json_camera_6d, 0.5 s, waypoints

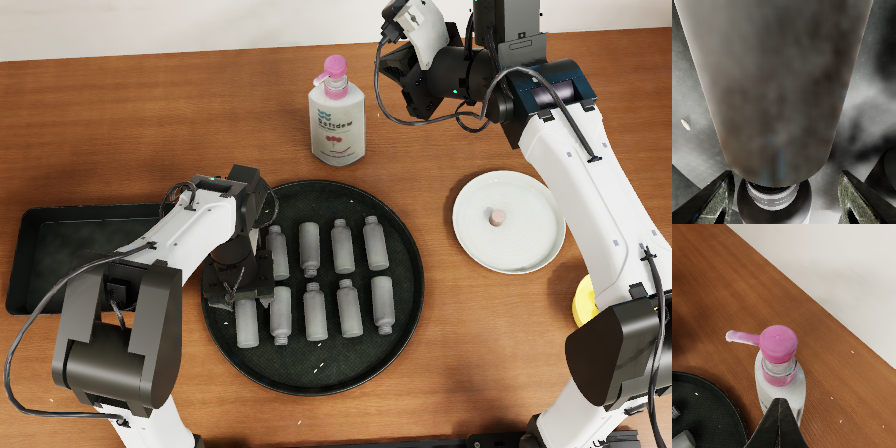R 61 -201 715, -70 -26 67, 57 -76 30, 0. L -139 124 887, 5 63 78, 99 -11 3, 51. Camera 891, -2 -37 -93
{"right": {"position": [0.061, -0.201, 0.715], "rotation": [-0.432, -0.590, -0.682, 0.573, -0.763, 0.298], "gripper": 0.000}, "left": {"position": [-0.139, 0.124, 0.887], "rotation": [-0.110, -0.768, 0.631, 0.993, -0.115, 0.034], "gripper": 0.051}}

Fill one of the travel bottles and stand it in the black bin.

{"right": {"position": [0.061, -0.201, 0.715], "rotation": [-0.431, -0.591, -0.682, 0.575, -0.762, 0.298], "gripper": 0.000}, "left": {"position": [-0.140, 0.124, 0.887], "rotation": [-0.117, -0.767, 0.631, 0.992, -0.120, 0.039], "gripper": 0.012}}
